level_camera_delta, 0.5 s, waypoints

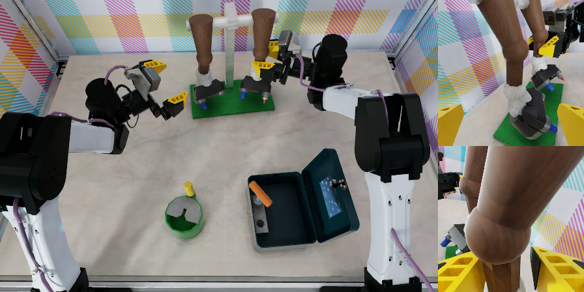R 95 542 576, -94 -2 33, 33 -25 91, 42. L -132 548 502, 80 -3 60, 59 22 -78, 94. Camera 701, -2 87 49, 100 2 0

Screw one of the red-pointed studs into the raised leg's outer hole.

R524497489502502500515 L499500500499500501501
